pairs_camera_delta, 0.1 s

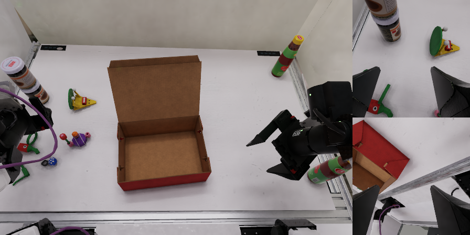R 220 95 554, -25 22 94, 61 79 -2, 81. L -433 -15 659, -18 -63 76, 98 -16 9, 84. Camera 702, 4 -51 -86

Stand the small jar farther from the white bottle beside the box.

R: position x=+2 y=+9 z=-4 rotation rx=-3.7 ry=-1.7 rz=+6.5 grip=+1 | L: position x=-21 y=-28 z=-2 rotation rx=+10.1 ry=-0.9 rz=+5.7 grip=+1
